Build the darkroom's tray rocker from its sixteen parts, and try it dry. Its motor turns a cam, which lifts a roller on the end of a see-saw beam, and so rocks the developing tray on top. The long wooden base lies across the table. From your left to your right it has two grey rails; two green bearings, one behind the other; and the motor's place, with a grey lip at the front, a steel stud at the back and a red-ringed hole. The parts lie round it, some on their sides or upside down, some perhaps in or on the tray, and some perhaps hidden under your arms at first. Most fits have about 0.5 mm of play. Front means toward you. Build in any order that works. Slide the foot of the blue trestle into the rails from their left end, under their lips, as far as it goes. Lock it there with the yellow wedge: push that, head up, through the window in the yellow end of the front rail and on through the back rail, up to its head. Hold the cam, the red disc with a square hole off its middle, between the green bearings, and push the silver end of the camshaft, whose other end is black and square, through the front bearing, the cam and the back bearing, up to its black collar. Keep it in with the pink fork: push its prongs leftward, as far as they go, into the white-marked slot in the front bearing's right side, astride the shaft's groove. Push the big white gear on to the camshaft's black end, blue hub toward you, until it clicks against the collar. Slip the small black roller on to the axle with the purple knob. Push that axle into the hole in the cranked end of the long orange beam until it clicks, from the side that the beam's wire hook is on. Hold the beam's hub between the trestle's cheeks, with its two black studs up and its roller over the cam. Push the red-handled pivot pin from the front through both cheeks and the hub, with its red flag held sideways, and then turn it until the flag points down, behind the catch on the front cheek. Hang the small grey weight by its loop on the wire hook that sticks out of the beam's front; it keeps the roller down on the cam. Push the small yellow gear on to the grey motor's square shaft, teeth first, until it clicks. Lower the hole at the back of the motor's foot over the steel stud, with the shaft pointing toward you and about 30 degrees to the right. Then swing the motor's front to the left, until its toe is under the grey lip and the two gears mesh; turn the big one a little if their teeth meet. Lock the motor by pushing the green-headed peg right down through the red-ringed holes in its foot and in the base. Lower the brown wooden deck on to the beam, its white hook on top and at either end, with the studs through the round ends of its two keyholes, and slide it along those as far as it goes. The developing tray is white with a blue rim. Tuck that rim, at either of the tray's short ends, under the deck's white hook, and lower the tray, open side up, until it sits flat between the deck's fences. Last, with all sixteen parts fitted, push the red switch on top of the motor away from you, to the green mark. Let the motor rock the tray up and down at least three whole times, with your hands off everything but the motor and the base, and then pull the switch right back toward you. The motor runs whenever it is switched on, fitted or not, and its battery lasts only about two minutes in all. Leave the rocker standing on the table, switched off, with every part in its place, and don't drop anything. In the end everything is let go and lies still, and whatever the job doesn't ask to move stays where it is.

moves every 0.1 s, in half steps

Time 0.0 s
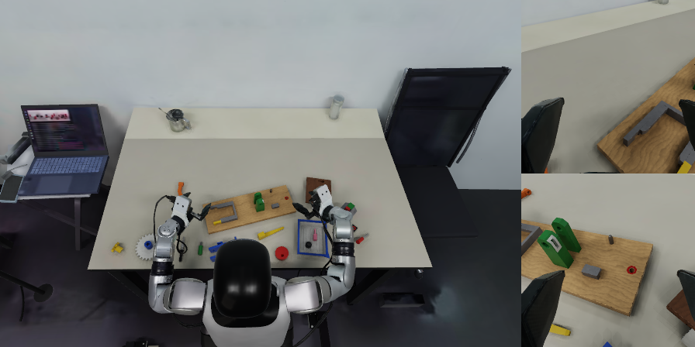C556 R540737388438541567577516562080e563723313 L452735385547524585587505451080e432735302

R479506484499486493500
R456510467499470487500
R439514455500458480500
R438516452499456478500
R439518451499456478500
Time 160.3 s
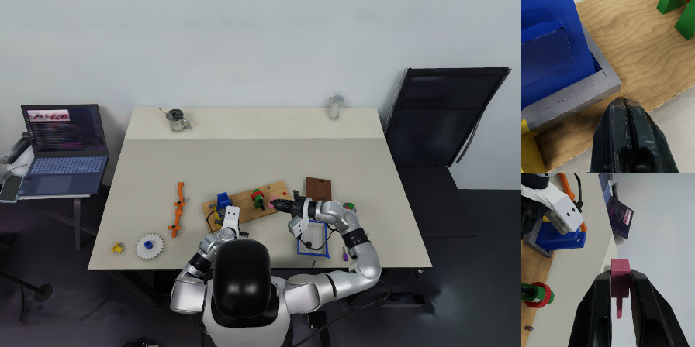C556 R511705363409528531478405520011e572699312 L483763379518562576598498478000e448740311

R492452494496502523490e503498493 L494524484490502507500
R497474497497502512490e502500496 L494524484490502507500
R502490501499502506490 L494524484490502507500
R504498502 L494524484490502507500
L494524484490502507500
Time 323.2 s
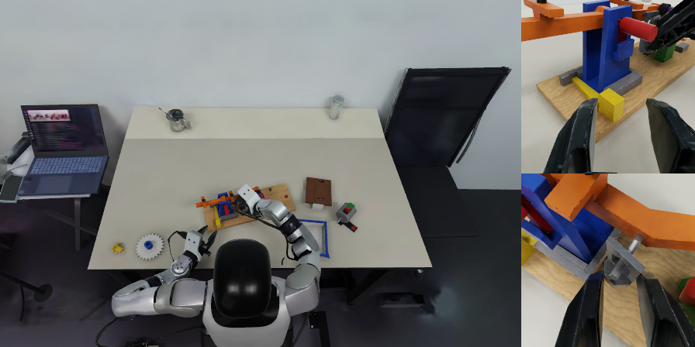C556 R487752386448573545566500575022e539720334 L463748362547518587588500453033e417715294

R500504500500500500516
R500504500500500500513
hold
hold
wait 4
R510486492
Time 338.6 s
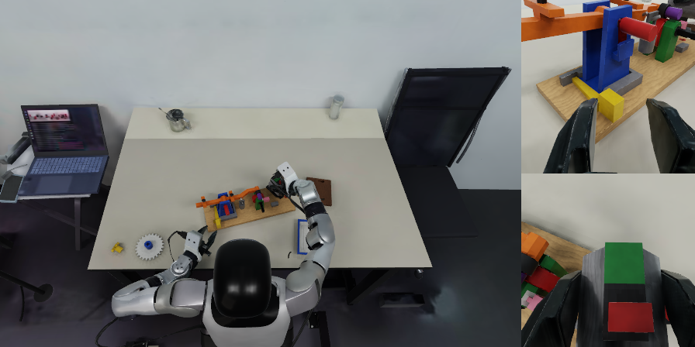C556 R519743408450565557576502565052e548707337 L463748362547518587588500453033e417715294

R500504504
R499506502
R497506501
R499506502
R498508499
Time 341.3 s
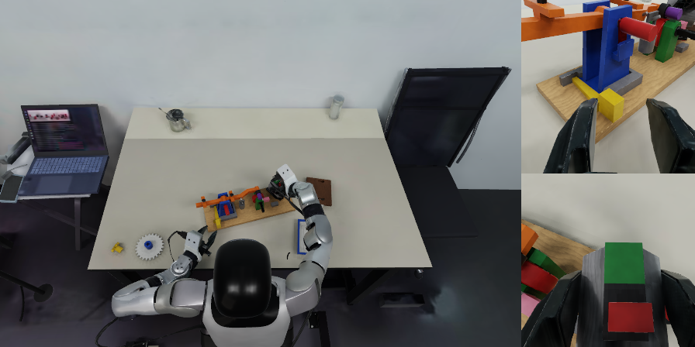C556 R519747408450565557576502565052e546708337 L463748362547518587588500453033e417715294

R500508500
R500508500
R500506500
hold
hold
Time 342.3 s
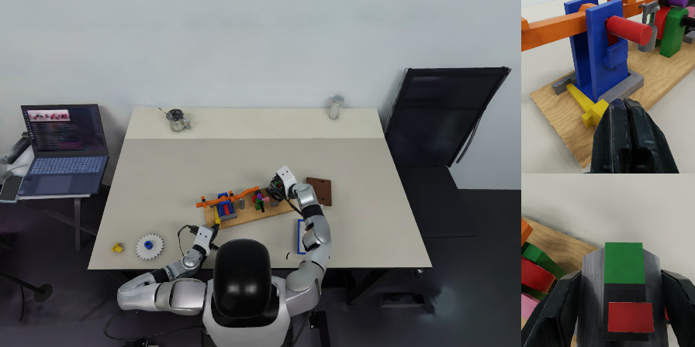C556 R519749408450565557576501565052e545709337 L469750367541527587588513455000e420719301

R499506502 L551536527487496544500
R499508502 L549534528487496544500
R499504502 L549536528486494546500
R499504502 L545538527486494546500
R500504500 L526532516490496533500
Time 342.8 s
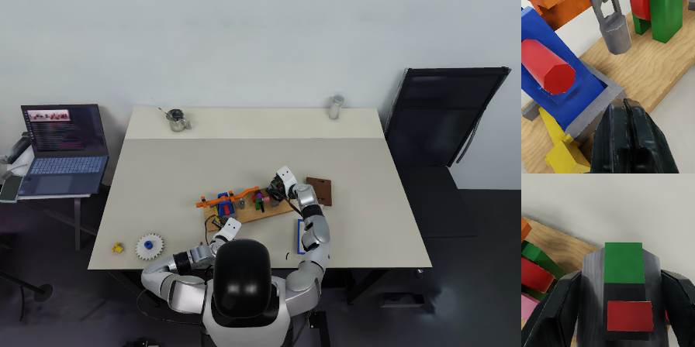C556 R518750408449565557576502566052e545709337 L481754374529542586583534455000e429726315

R500504500 L512536512491496525500
R500504500 L509534513495496520500
L514524513498498514500
L507522510500498511500
L502520505
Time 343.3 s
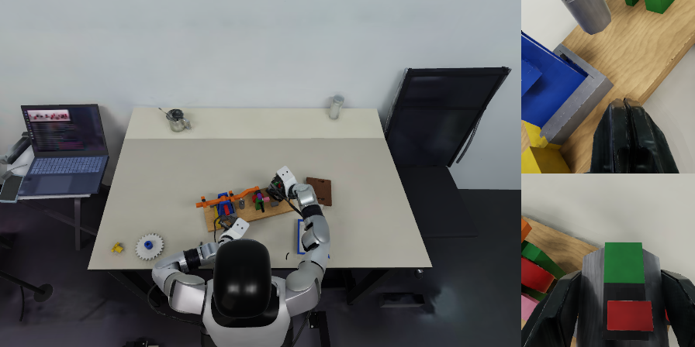C556 R518750408449565557575502566052e545709337 L483762376521550584579543455000e435729319

L506512507
L501512503499502502500
L502518496
L501520494494502504500
L498524490493502506500
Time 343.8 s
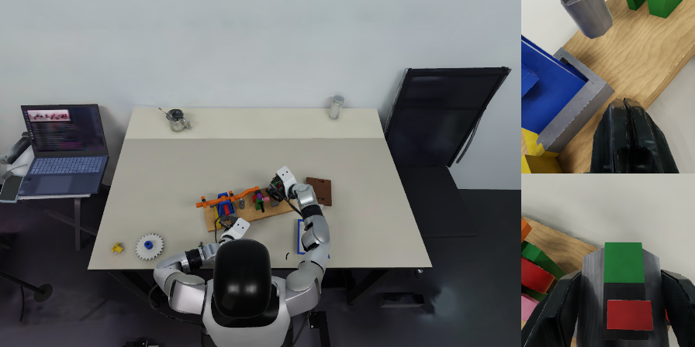C556 R518750408449565557576502566052e545709337 L484763377520548585579543457000e436729319

L498530486490502507500
L498528484489504506500
L498526484489504504500
L500526485489504504500
L498526486489504506500
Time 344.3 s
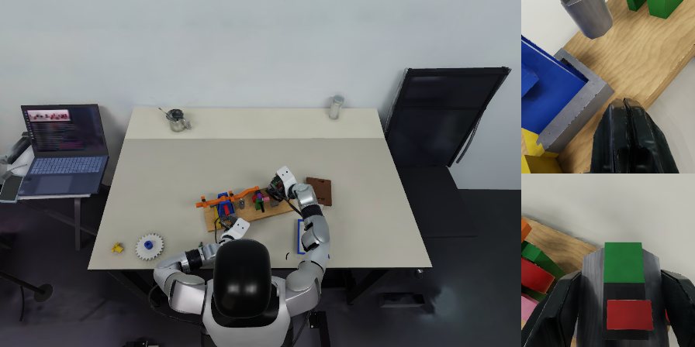C556 R518750408449565557576502566052e545709337 L484763377520547586579543457000e436729319

L498528486490502507500
L498528484489504506500
L498526486490504507500
L498526484489504506500
L498526486489504506500
L498526486489504506500
L498528486490504507500
L498528486490504507500
L498526486490504507500
L498524486489502506500
L498526486489502506500
L498526486489502506500
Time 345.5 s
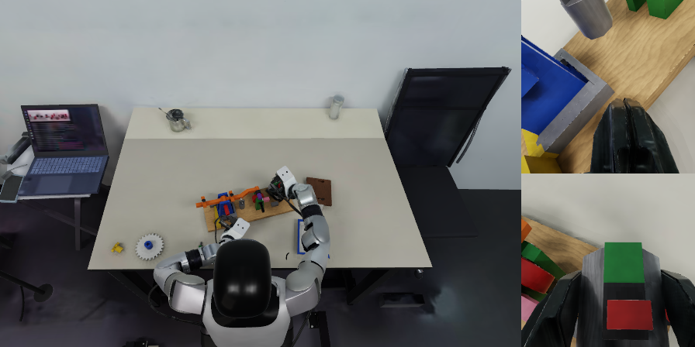C556 R518750408449565557576501566052e545710337 L484763377521547586579543457000e436729319

R504508495502508501505 L498528486489502506500
R506514492504514500500 L498526484489504506500
R506512492504514502500 L498526484489504506500
R503512493500514500500 L498526484489504506500
R506512492496518500500 L496528485489502506500
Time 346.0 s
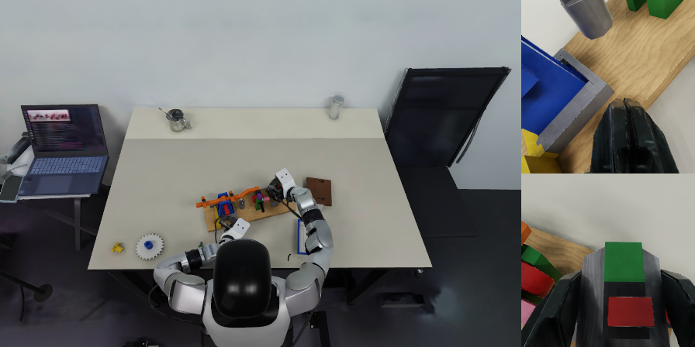C556 R518750408453561563580499560052e548713335 L484763377520547586579543457000e436729319

R506512492496520500500 L498528486489502506500
R506514492494522499500 L498528486489502506500
R505514494495520498500 L498528486489502506500
R506514492495520498500 L498526484489504506500
R506514492494520499500 L498526484489504506500
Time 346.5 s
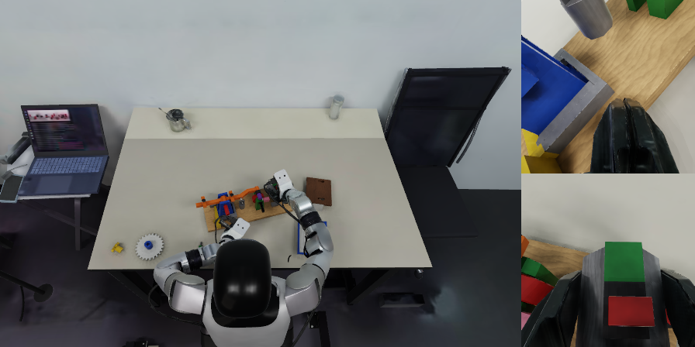C556 R517750407462562569587499548052e548715333 L484763377520547586579543457000e436729319

R506512492494522499500 L498526484489504506500
R506514492495522498500 L498528486489502506500
R506514492496520498500 L498528486489502506500
R504514491496518500500 L498528486489502506500
R500514491494518499500 L498526484489504506500
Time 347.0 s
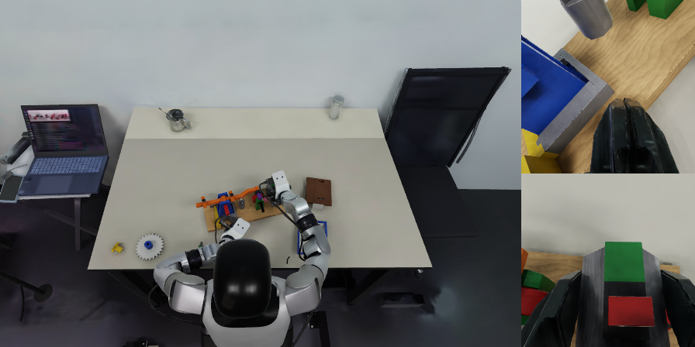C556 R517750407471561574593499537052e547718333 L484763377520547586579543457000e436729319

R500514491494520499500 L498526484489504506500
R501514492494518499500 L498526484489504506500
R503514493496512500500 L498528486489502506500
R503514493496506500500 L498528486489502506500
R503514493 L496528485489502506500
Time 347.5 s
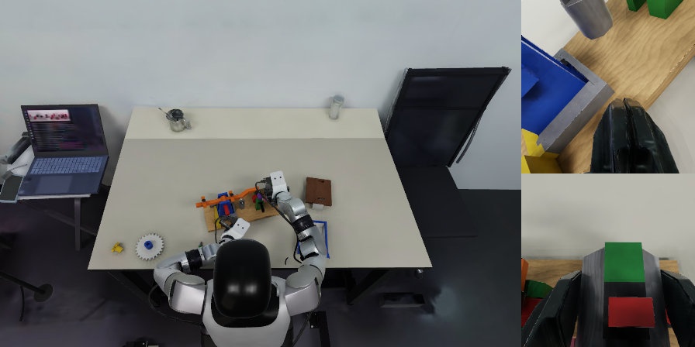C556 R516750407480562576596499527052e544719333 L484763377520547586579543457000e436729319

R503514493 L498526484489504506500
R504514491 L498526484489504506500
R504514491 L498528484489502506500
R503514493 L498528486489502506500
R502512495 L498528486489502506500
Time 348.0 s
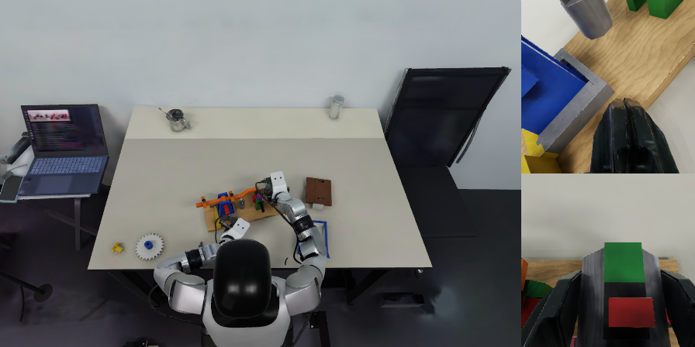C556 R517750407480562576597499526052e544720332 L484763377520547586579544457000e436729319

R502512495 L498526484489504506500
R502510495 L498526484489504506500
R502510495 L498526484489504506500
R502510495 L498528486489502506500
R502508496 L498528486489502506500
R502508496 L496528485489502506500
R502508496 L498526484489504506500
R502506496 L498526484489504506500
R500506496 L498528486489504506500
R500504496 L498528486489502506500
R502506496 L498528486489502506500
R502506496 L498526484489504506500
R502506496 L498526484489504506500
R502506496 L498526484489504506500
R502506496 L498528486489502506500
R503506499 L498518490494502504500
R503504499 L500508496497502501500
R502502501500500500514 L502504496498502499500
R501500503500502500510 L500502500500500500500
R499490506504500502505 L499496497
R495490506 L499490497
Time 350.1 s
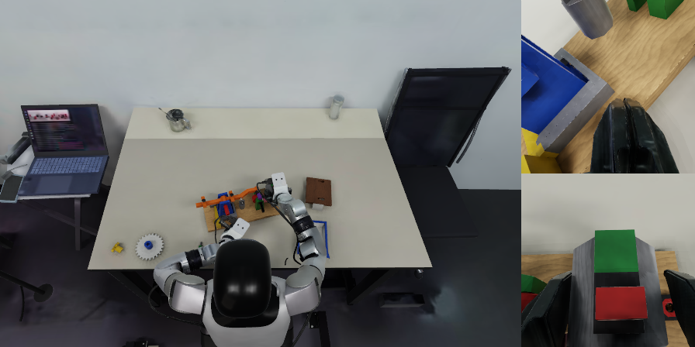C556 R518752406482564575597500524062e545720332 L484763377521547586579543457000e436729319

R498474490 L496472479
R503458475 L493452466
R506438457 L492458470499512506536
R507430450 L494474480500524515536
R502432466508498501500 L493488490500524515526
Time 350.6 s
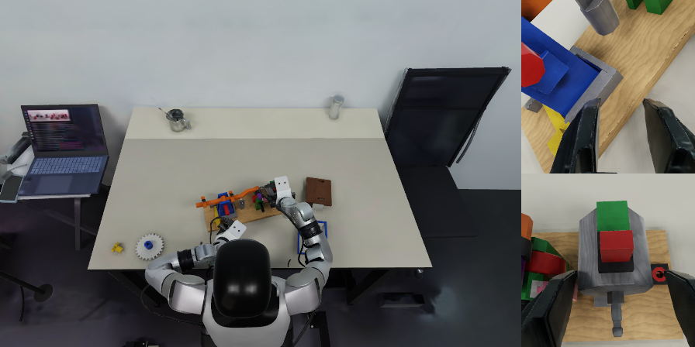C556 R520748398482567573597499524062e549721329 L481757372522550584575546453028e431726318

R488424477521486503500 L496492489499528517507
R480418482533472504500 L493490490500534520500
R472416479540464505495 L492490490500538524500
R468414479542462504495 L491490487499538526500
R466418478542462504490 L493490486500540524500
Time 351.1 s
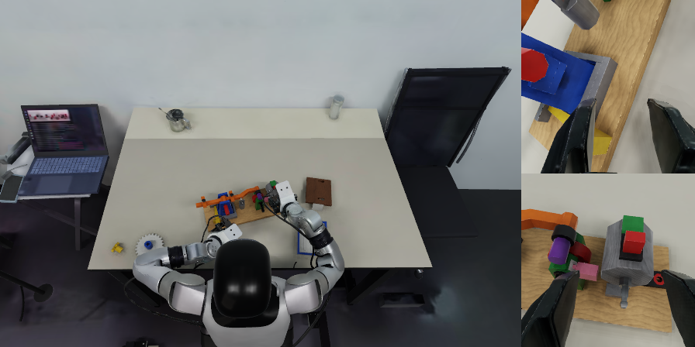C556 R519737390468555577591494542056e557721322 L477757369534558574550556434035e425716318

R467420476542460504490 L489492486499540526500
R466424474542460504490 L491492487500540524500
R466422474542460504490 L491492487500540524500
R467424472542460504490 L489494486500540524500
R467428470543460502490 L488494488499540526500
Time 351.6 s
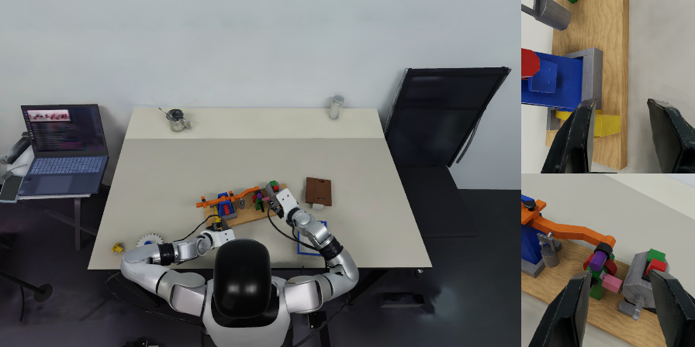C556 R514729383447539575577484562039e565719314 L473756365542566562518561423035e420706317

R470428469545460503490 L488494488499540526500
R470428469545458503494 L485494489499538526500
R471430467545458503500 L483494488499538526500
R472434465545460503500 L483494490499538526500
R475442462544460500500 L482494492501538527500
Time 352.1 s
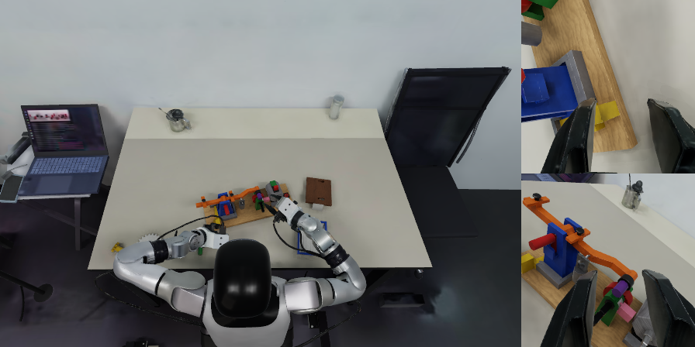C556 R509721376427521565558470576032e568718308 L470755362544576548484559421035e418699315

R476442461544460500500 L480496491499538526500
R478446461544460500500 L481496489499538526500
R479452460544460500500 L478494490498538528500
R478456457542458499500 L480494491500538529500
R479462453542458499500 L477494492500538529500
